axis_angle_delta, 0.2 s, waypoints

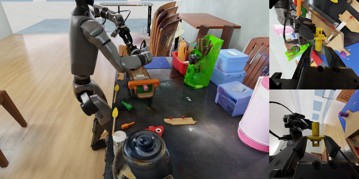R 219 19 196, -8 99 11, 15 12 -98, 44. L 239 42 213, 22 -63 -75, -22 72 -66, 32. Camera -124 -886 519, 33 78 -54, 92 -39 0

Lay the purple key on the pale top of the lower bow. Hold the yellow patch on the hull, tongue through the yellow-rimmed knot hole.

right gripper: 0.0
left position: 0.2 -0.2 -0.4; rotation: 0.57 -0.82 -0.09 0.5
